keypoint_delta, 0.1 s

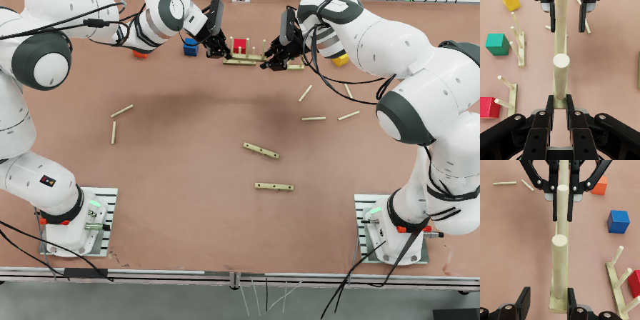R 98 967 795, -72 69 7, 10 0 100, 40. L -26 963 819, 63 78 -6, -10 0 -99, 17. Camera 1169, 1 91 40, 100 -2 0

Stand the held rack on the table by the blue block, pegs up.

R524481500501502500504501509 L499502500501500514499500480
